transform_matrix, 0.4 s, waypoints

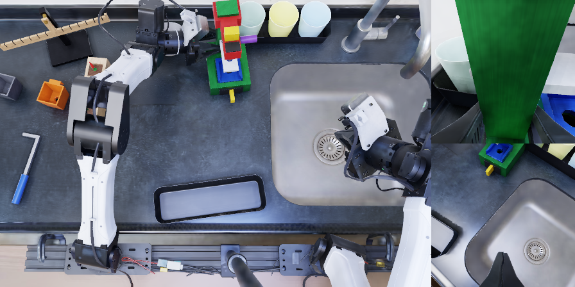R 237 -235 237, 47 37 -80, 61 -79 0, 0. L 529 -7 72, 15 -96 -22, -99 -15 0, 36. Camera 60 0 885, 24 0 -97, 1 -100 0
right matrix: 0.634 0.614 0.471 0.237 0.489 -0.790 0.371 -0.235 0.600 -0.005 -0.800 0.237; gripper: 0.000
left matrix: 0.035 -0.988 0.149 0.529 -0.218 -0.153 -0.964 -0.007 0.975 0.001 -0.220 0.072; gripper: 0.036

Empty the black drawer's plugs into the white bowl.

right matrix: 0.633 0.614 0.472 0.237 0.488 -0.789 0.372 -0.235 0.601 -0.005 -0.799 0.237
left matrix: 0.022 -0.995 0.092 0.500 -0.220 -0.095 -0.971 -0.008 0.975 0.001 -0.221 0.070; gripper: 0.000
